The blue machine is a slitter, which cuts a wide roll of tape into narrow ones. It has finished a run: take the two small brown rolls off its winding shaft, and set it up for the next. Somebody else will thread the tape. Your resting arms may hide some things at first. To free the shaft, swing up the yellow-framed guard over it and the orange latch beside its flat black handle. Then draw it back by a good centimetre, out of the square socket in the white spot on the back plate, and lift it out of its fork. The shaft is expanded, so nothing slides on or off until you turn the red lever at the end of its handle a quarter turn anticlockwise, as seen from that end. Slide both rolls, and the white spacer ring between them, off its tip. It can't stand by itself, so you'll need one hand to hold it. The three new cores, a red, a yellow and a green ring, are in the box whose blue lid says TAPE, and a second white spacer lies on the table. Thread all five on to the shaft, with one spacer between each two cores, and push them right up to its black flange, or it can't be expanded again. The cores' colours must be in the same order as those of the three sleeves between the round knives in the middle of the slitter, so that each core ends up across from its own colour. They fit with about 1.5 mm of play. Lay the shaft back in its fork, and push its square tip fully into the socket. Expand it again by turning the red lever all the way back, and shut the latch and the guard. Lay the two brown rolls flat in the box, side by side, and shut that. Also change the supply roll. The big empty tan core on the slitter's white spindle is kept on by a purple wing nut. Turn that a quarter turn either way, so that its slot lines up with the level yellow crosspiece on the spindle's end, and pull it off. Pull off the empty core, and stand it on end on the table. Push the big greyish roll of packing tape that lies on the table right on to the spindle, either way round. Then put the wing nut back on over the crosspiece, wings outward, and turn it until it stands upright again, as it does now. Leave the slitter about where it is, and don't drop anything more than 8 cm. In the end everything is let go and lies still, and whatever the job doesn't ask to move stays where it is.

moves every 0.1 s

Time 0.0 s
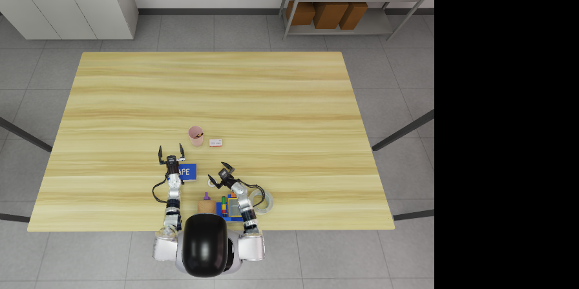C567 R498761327437533570428508431084e539740251 L447742352484485597402492482085e455739261

L502500485496502499486
L504501470491504499486
L506495462490505498492
L507489477495504499500
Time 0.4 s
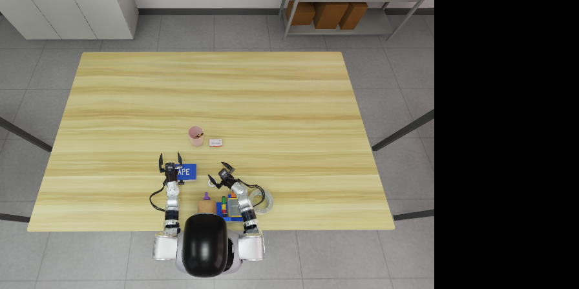C567 R498761327437533570428508431084e539740251 L446744341486496599401492486071e454742250

L508490476494504499485
L508496470491505499485
L508497461489505498492
L507495474494504498500
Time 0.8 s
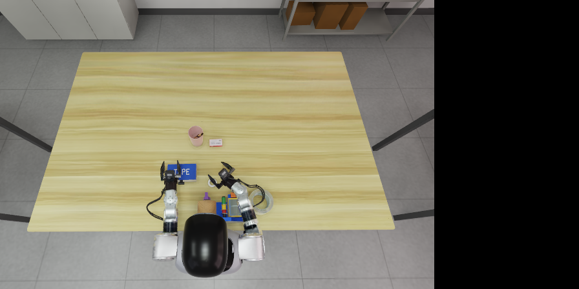C567 R498761327437533570428508431084e539740251 L449743330491506599401492492057e454743238

L508495473494504498485
L509498468491505499485
L510499460489505499492
L508497473492504499500
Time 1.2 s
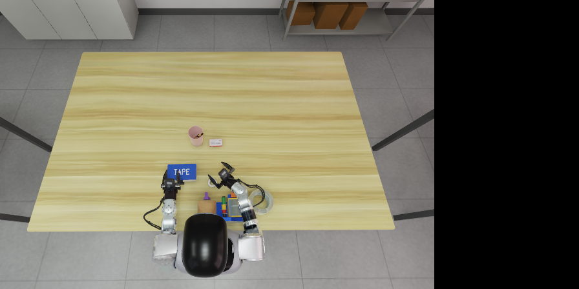C567 R498761327437533570428508431084e539740251 L451743319496517598400493498043e454741229

L508502473492504498486
L509509469490505498486
L511514461488505498492
L508507475493503499500
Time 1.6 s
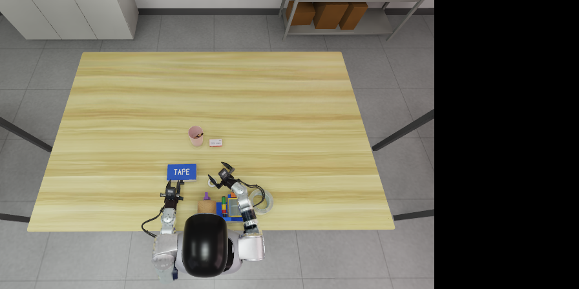C567 R498761327437533570428508431084e539740251 L454746308502528596400495503029e454738220

L507516486493504499485
L506529491491504499485
L506540489488505498492
L504530490490503499500
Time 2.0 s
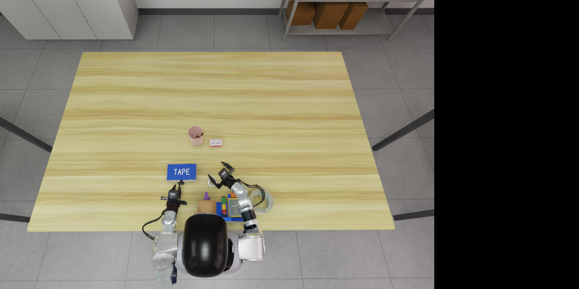C567 R498761327437533570428508431084e539740251 L457754305507537593400497509015e453737218

L502526495492503499485
L501524497493502499485
L500525498493502499500
L500520499494502499500
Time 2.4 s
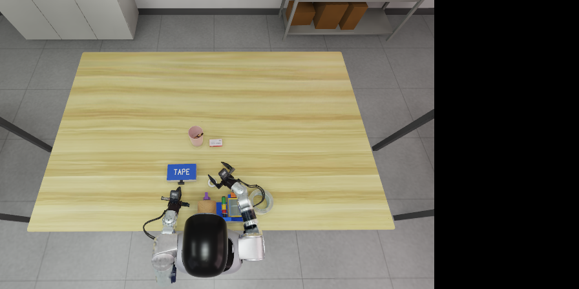C567 R498761327437533570428508431084e539740251 L458761305511544589401500513000e452737219

L500517499495501500500
L499514498495500500500
L499513498496500500500
L499512498496501500500
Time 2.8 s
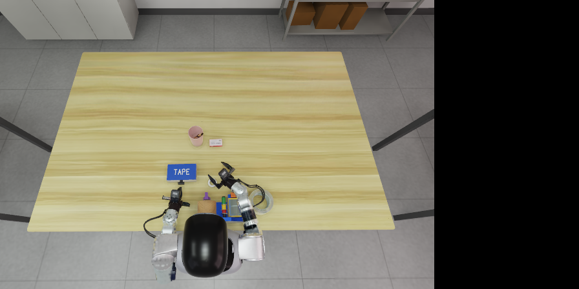C567 R498761327437533570428508431084e539740251 L459766305513547587401501514000e452738221

L499512498496501500500
L499511498497501500500
L498508498
L498505498
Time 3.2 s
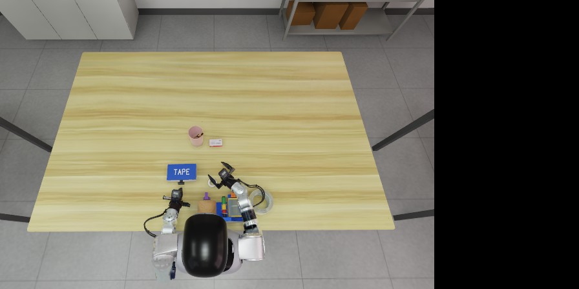C567 R498761327437533570428508431084e539740251 L459768306514550586401501516000e451738221

L498502498
L498502498
L498502498
L498502498
L498502498
L498502498
L499501499
hold
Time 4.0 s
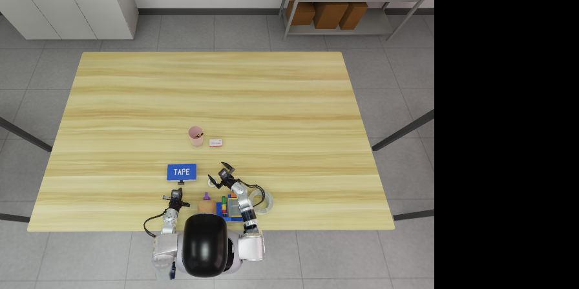C567 R498761327437533570428508431084e539740251 L459769305514550586401501515000e451738222

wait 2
L501506506
L502512513
L502510518
L501505519
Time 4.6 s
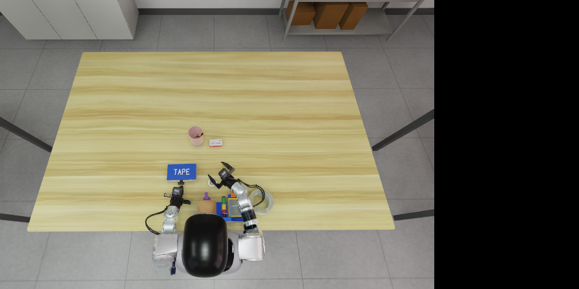C567 R498761327437533570428508431084e539740251 L459771310515550585401502516000e451740225

L500489512
L499478506
L500464506
L500457511501501500500
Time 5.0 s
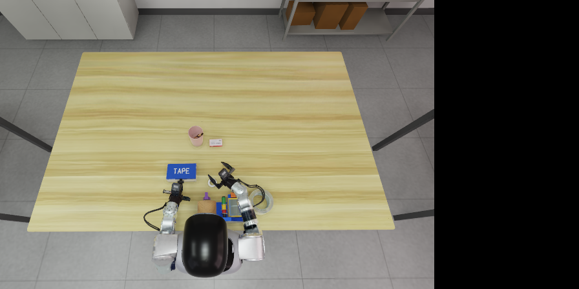C567 R498761327437533570428508431084e539740251 L459764312514551585401502516000e451741230

L500457518
L500462521
L500470526
L499475528
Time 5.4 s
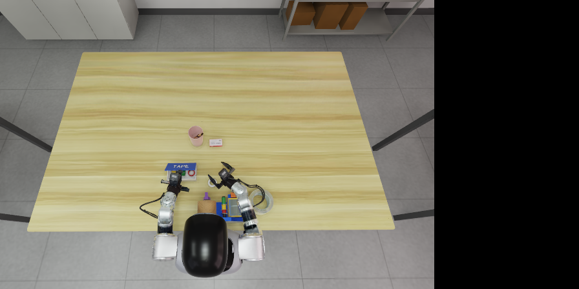C567 R498761327437533570428508431084e539740251 L459751321516550585401501517000e449742243

L498482529
L498490526
L498495520
L499496518
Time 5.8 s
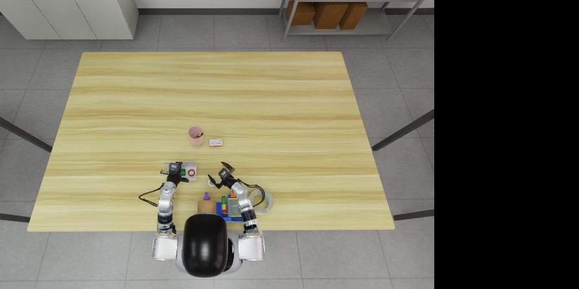C567 R498761327437533570428508431084e539740251 L459747329515551585401502517000e449740254

L499496517
L499496516
L499496515
L500495511
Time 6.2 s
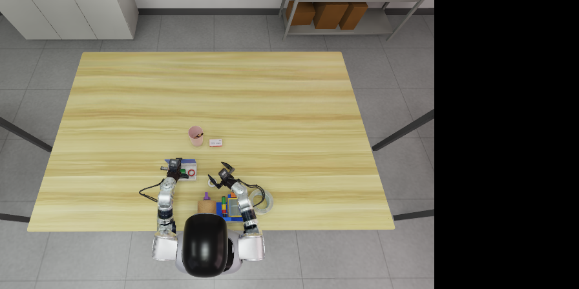C567 R498761327437533570428508431084e539740251 L459748333515552584401502516000e449739258

L500495510
L500495511
L500494513
L500494513
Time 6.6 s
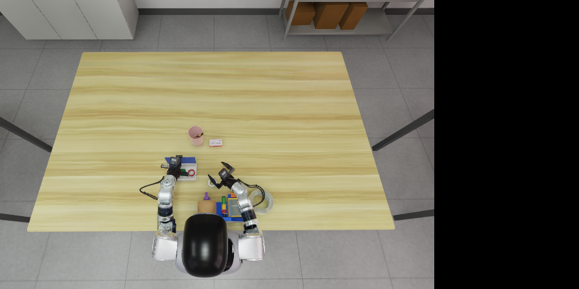C567 R498761327437533570428508431084e539740251 L459748336515552584401502516000e449738260

L500495510
L500494507
L500494505
L500493505
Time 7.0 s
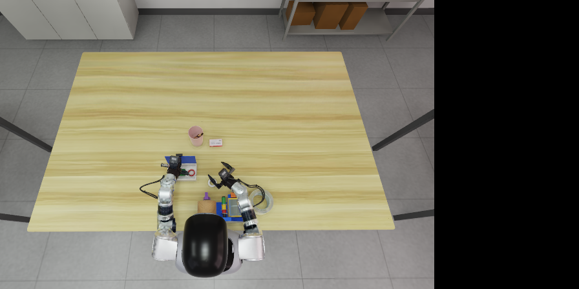C567 R498761327437533570428508431084e539740251 L459748337515553584401502516000e449738260

L500493505
L500493505
L500495503
L500497502
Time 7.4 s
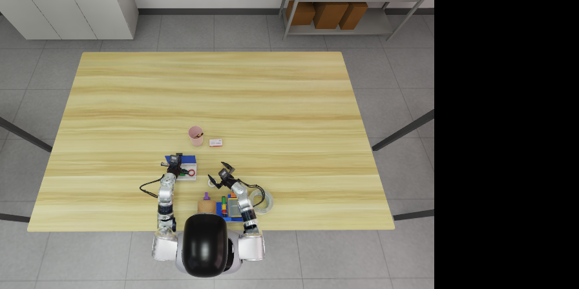C567 R498761327437533570428508431084e539740251 L459747338515551584401502517000e449738261

L500498501
hold
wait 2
L501494486500501501504
L501488472500501502500
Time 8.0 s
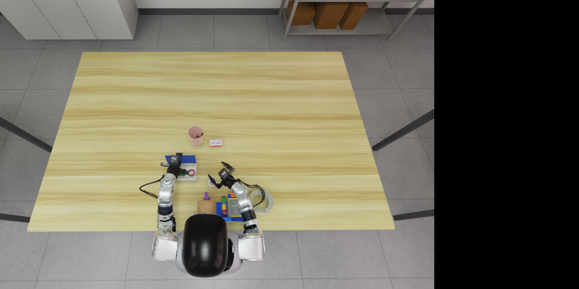C567 R498761327437533570428508431084e539740251 L459745336515551585401500517000e448738260

L501488467499502502500
L504493474499508506514
L506498481499514509506
L511502485499518512500
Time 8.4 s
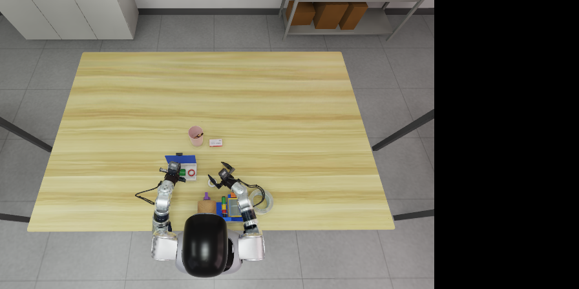C567 R498761327437533570428508431084e539740251 L459742328518551584404490526005e443738257

L514502486499519511500
L515502487499520511505
L514503486499520511505
L514503486499519512505
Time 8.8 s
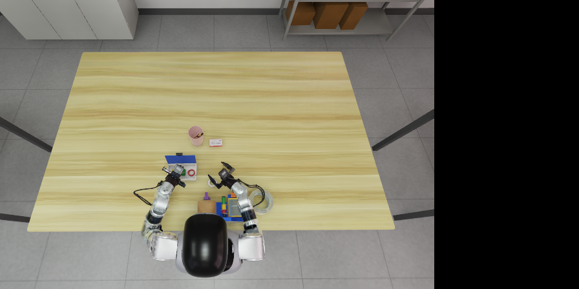C567 R498761327437533570428508431084e539740251 L463741324529555579416476548005e434733256

L513503486499519512500
L512502486499519512500
L512501487500519511500
L512500488500518511500
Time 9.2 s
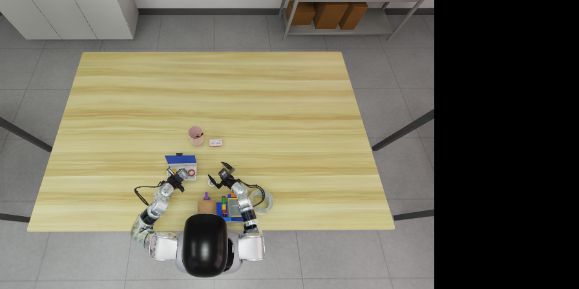C567 R498761327437533570428508431084e539740251 L467742319538560571434463566007e427727256

L511500488500518511500e483477504
L510500488500518512506e484476505
L511501487499518512506
L511501488499518511505
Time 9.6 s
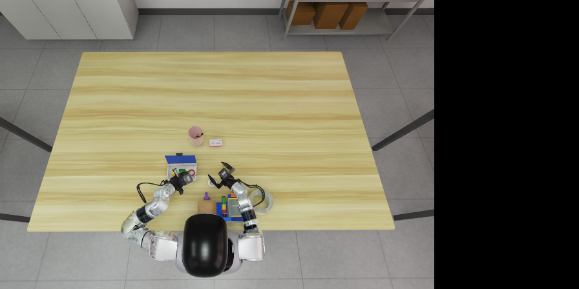C567 R498761327437533570428508431084e539740251 L471741315543566562458454578013e422719258

L509501488500518512500
L508501489500517512500
L508499490501517513500
L507500490501517513500
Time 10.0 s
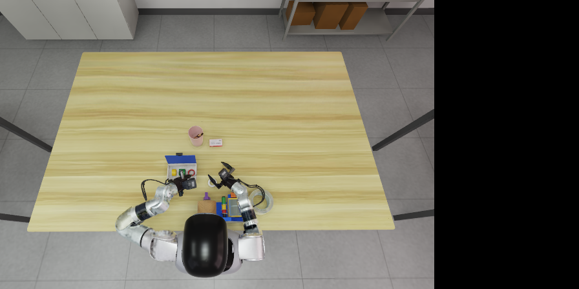C567 R498761327437533570428508431084e539740251 L475741310546572551485450585014e420712262

L506501490501517513500
L506501491501517513506
L507500491501517513506
L506500491501517513505
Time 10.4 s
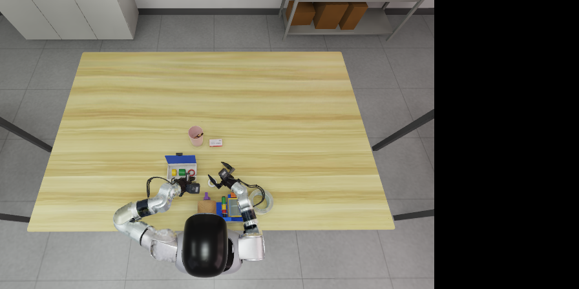C567 R498761327437533570428508431084e539740251 L478740306546579541513448584020e420706266

L506500491501517513500
L505500491501516513500
L506500491501516513500
L506500491501517513500
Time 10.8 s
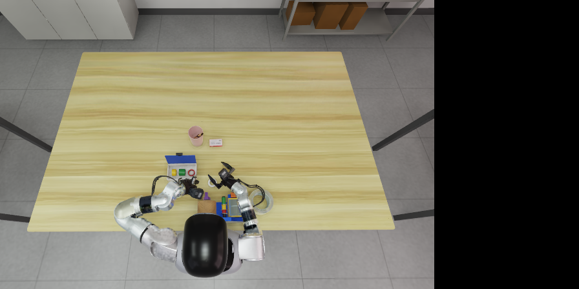C567 R498761327437533570428508431084e539740251 L481740302541585532540451578021e422702270

L506500492501517513500
L506500493501517513506
L506500494501516513506
L506500494502516513505
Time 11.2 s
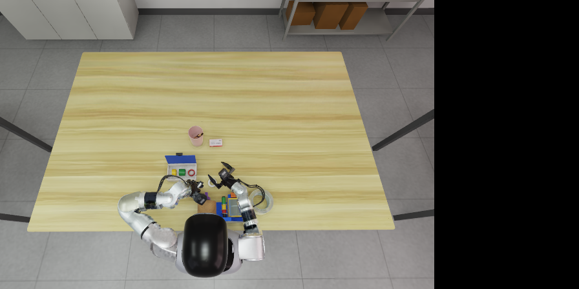C567 R498761327437533570428508431084e539740251 L484740298534591524565459564026e426699275

L505501495502516513500
L505502496502516513500
L505503497501515513500
L505503497501515513500
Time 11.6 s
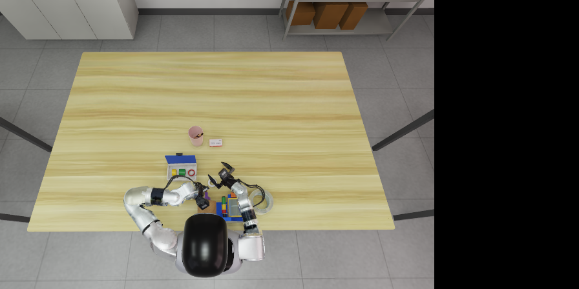C567 R498761327437533570428508431084e539740251 L486741294523596518584471546028e431697281

L504504498502516513500
L503504500502516512500e515486511
L503505501502516512500e516484510
L502504500500509508500
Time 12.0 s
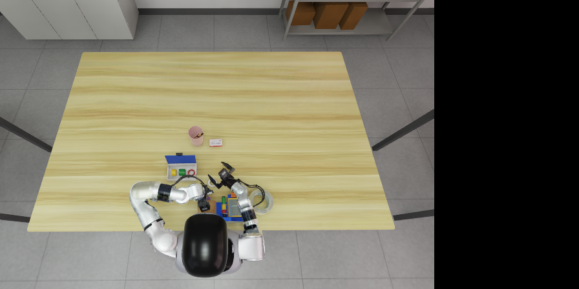C567 R498761327437533570428508431084e539740251 L487742294512598518595484526028e437692285

L503506498499509507500
L503504500500511508500
L503501502501509507500e513488505
L503501503501510507500e515486505
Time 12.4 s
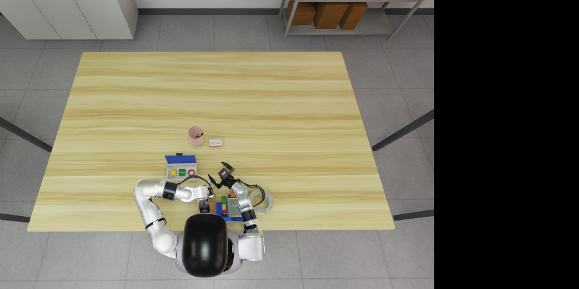C567 R498761327437533570428508431084e539740251 L488744293504598517599494511028e441690287

L504504500500511509500
L504505499499509507500
L502501502500503503500
L501498504e502495500
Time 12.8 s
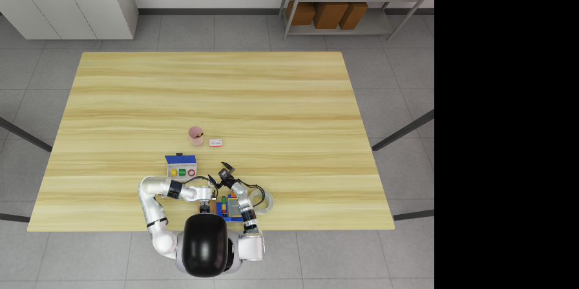C567 R498761327437533570428508431084e539740251 L488746292498599516600502501028e445688288

L503497504e502495500
L503497503
L503498502500498498500
L503498502
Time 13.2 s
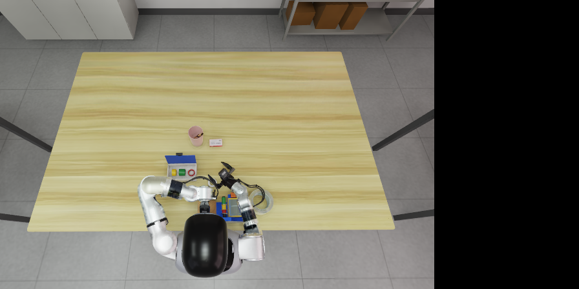C567 R498761327437533570428508431084e539740251 L488745292498599517600502501028e445687288

L502499502
hold
hold
hold
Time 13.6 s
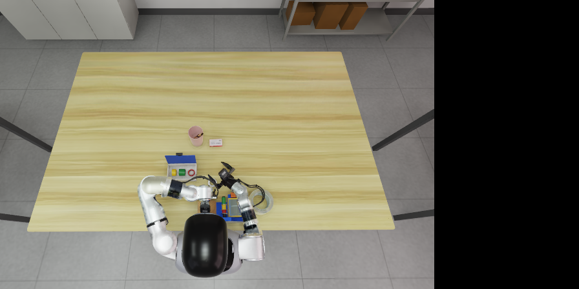C567 R498761327437533570428508431084e539740251 L489745293499599517600501502028e445687288

hold
L500505502
L501511504500499500500
L500515506
L500516508502499500500
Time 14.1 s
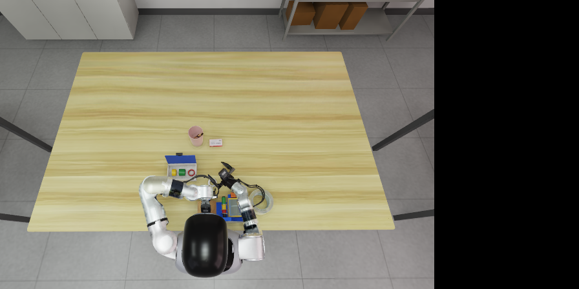C567 R498761327437533570428508431084e539740251 L489749293499599516600500503028e446689288

L500510506502500500494
L500505503502501501494e504497501
L500501502502501501488e503495501
L499500501501500501488
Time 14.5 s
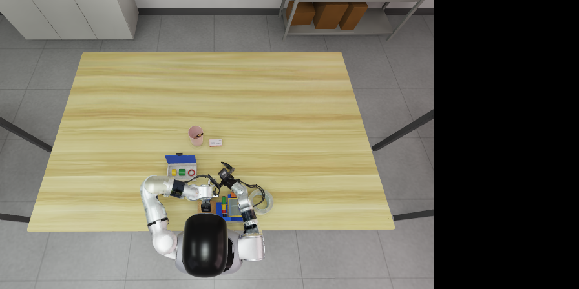C567 R498761327437533570428508431084e539740251 L489751295499598518600500503016e447689289

L499500500500500500490
L500500500500500500492
L500500500500500500493
L500500500500500501495
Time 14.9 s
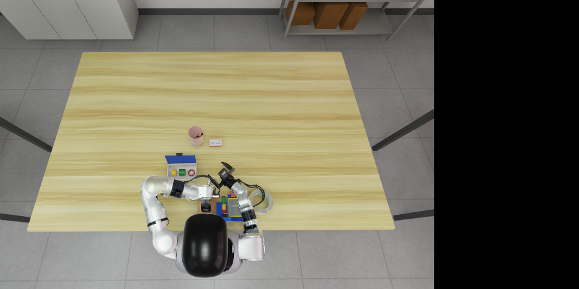C567 R498761327437533570428508431084e539740251 L489751295499598518600500504012e446689288

L500500500500500500495
L498500500500500492504
L495500500501500484500
L495501499501502479500
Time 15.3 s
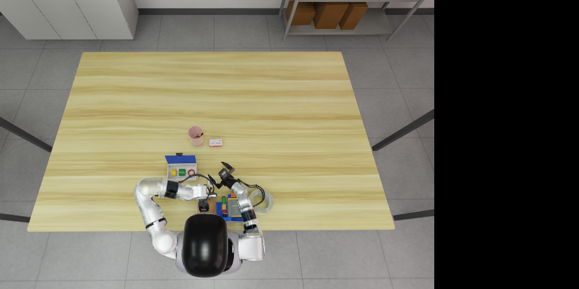C567 R498761327437533570428508431084e539740251 L488751295511598517599488506012e440690286

L496501499502503478500
L496502499502503477500
L495502499502502477500
L495502499502502478500
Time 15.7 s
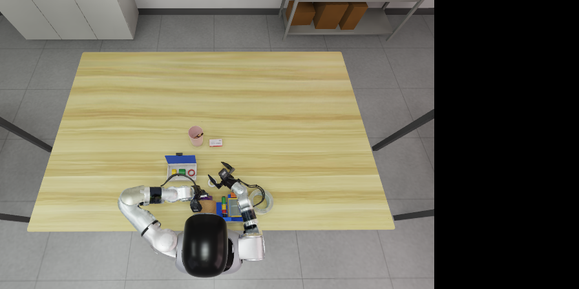C567 R498761327437533570428508431084e539740251 L486751295538591518592460505012e427691277

L495503499502502478500
L496503499502503478500
L497504499502503478500
L496504499502502478500
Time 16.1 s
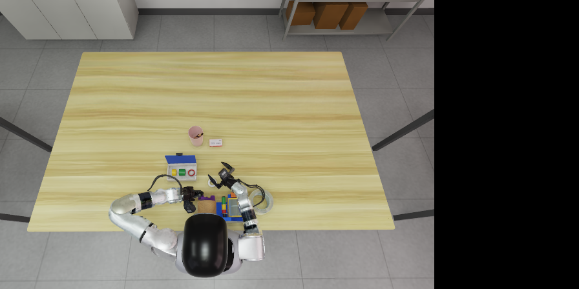C567 R498761327437533570428508431084e539740251 L484753295562576519577437504012e421693269

L496504500502501477500
L496505499501501477500
L496505500501501477500
L497505500502501477500
